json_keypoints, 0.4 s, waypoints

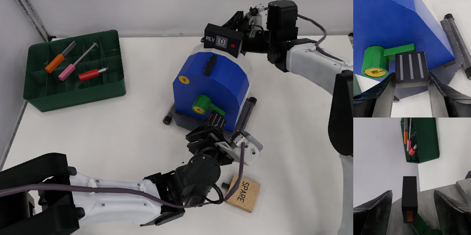R 524 -33 172, 38 89 -26, -10 -24 -97, 59. L 292 -42 140, 90 -40 -14, -40 -70 -59, 41. Camera -3 6 703, 50 7 -86, 4 -100 -5
{"right": {"points": [479.2, -139.4, 203.0, 528.2, -23.2, 209.7, 520.5, -42.3, 133.6]}, "left": {"points": [183.7, 6.5, 157.2, 280.0, -63.0, 122.0, 304.6, -20.3, 158.4]}}

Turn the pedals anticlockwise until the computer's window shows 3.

{"right": {"points": [498.7, -209.1, 211.2, 564.4, -101.4, 220.4, 555.3, -119.0, 142.8]}, "left": {"points": [183.7, 6.5, 157.4, 288.3, -48.6, 134.3, 296.3, -34.6, 146.1]}}
